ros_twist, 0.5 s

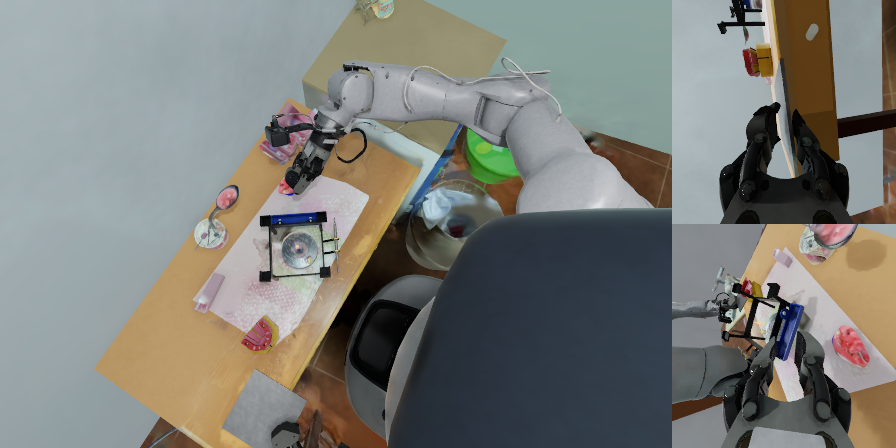R 428 -214 206, 14 87 -47, 61 -45 -65, 24. L 222 269 100, 73 -66 -19, -15 13 -98, 15. Camera 228 -7 972, 10 -22 -97, -90 -43 0

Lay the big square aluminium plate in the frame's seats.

right_twist: {linear: {x: 0.000, y: 0.017, z: 0.046}, angular: {x: -0.40, y: -0.51, z: 0.27}}
right_gripper: {position: 0.024}
left_twist: {linear: {x: 0.002, y: -0.002, z: 0.002}, angular: {x: -0.01, y: -0.01, z: 0.01}}
left_gripper: {position: 0.000}
